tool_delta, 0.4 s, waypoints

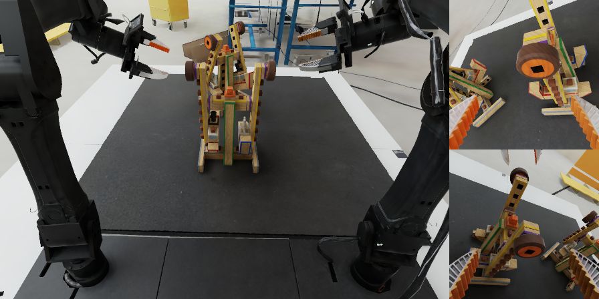R 190 183 574, -89 37 27, 8 -47 88, 82. L -159 225 621, 86 44 25, 5 42 -91, 81. Camera 557, 0 64 77, 100 -1 0

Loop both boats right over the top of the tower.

R463505533504495495499 L506509516499501509500
